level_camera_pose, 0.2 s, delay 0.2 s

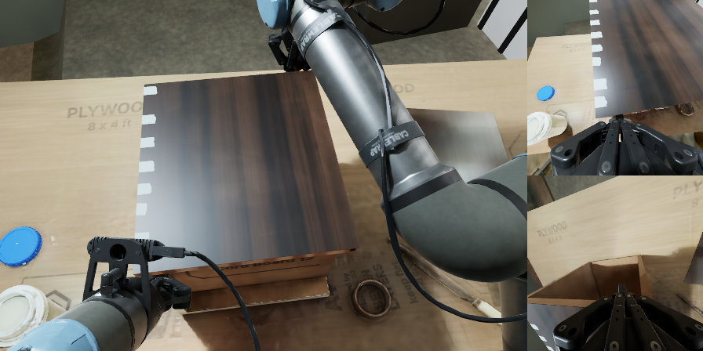R 53 577 590, -24 96 -15, 97 23 -6, 0. L -160 583 154, 3 87 50, 100 0 -6, 1. Camera 902, 0 86 51, 100 0 0
R513644398476596485597523494000 L460646288503587550600500494001

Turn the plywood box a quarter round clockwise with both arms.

R513644398475596485597524493000 L460646289503587550600500494000
